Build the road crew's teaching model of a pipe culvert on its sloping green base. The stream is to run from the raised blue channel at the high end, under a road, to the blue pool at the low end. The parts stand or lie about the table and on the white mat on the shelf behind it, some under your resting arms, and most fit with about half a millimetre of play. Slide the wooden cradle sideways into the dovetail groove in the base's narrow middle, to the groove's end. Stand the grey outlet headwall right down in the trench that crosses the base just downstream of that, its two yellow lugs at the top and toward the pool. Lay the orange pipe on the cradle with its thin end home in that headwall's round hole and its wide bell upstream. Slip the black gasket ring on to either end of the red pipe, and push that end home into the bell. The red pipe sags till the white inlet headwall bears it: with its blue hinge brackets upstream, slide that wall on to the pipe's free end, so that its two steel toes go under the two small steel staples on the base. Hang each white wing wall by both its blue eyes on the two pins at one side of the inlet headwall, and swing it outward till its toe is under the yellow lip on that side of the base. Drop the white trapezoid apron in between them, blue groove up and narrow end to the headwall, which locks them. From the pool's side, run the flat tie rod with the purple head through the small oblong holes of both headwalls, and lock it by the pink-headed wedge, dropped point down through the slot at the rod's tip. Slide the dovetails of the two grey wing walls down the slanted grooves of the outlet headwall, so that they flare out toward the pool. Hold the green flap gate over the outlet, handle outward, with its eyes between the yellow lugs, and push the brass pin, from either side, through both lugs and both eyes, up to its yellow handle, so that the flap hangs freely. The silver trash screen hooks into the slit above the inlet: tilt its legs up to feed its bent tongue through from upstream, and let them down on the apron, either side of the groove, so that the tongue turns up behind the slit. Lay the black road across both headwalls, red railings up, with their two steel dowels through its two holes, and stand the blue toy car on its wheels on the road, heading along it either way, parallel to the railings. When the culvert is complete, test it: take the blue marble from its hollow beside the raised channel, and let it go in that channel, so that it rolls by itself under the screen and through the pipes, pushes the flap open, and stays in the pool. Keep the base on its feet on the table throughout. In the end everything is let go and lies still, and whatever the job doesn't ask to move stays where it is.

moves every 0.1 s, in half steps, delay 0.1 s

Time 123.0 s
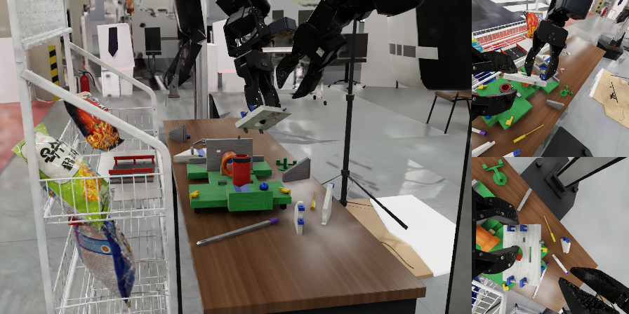C516 R519566538524586455441476423044e535460628 L526544518467574559566563458031e602474416

R484492466488472488490
R484494476492484494490
R486494480492488494490
R492492480492482492490
R490492476492484492490
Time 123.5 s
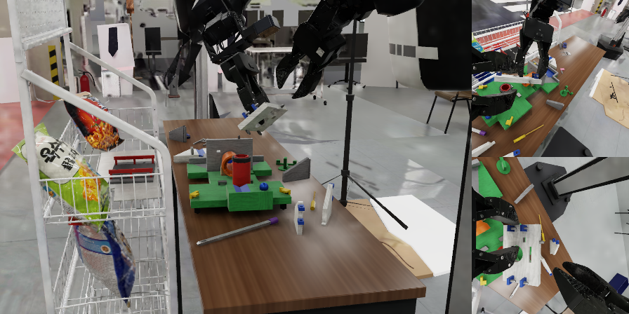C516 R517564532541579456457474414044e530470618 L526544518467574559566563458031e602474416

R488494482494490496490
R490500486494492496490
R494502486494490494490
R494504484494490494490
R492504484494490496490
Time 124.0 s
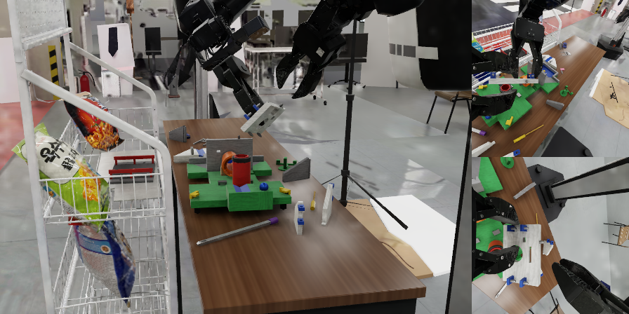C516 R517565529551575458466473410044e528479609 L526544518467574559566563458031e602474416

R492502488496496498490
R494500494
R496496498
R498494496
R498494496
R498494498
R498496498
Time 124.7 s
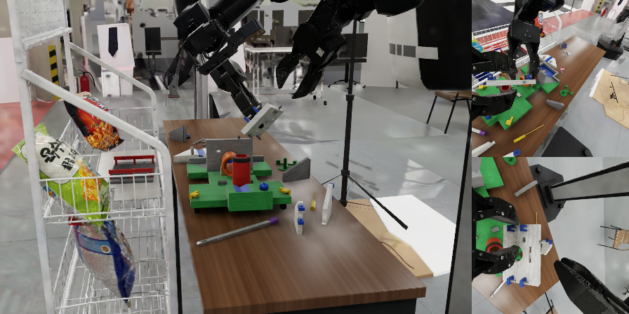C516 R516565527553574458468472409044e528484605 L526544518467574559566563458031e602474416

hold
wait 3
L488504488
L474510476
L466514466500500498500
L468516468
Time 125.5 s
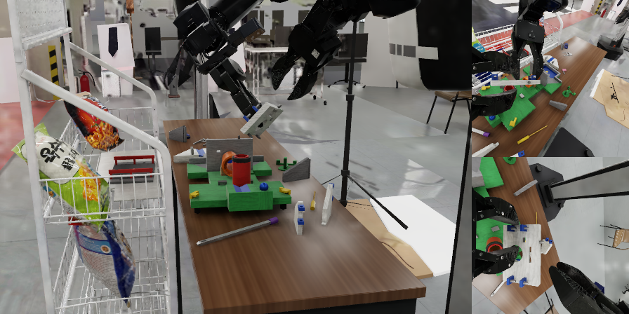C516 R516565527553574458468471410044e528484605 L523545515467574559565563458031e602475416

L468518472
L474520480
L484514490500500498500
L492514504
L496514512
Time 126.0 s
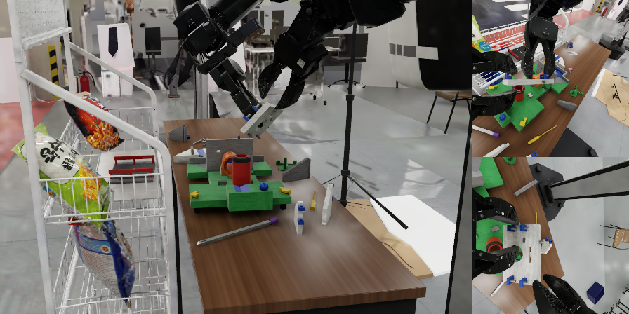C516 R516565527553574458468471410044e528484605 L516548510468574559566562458031e600475417

L498516512
L498510506
L498510506
L496510510
L496512512
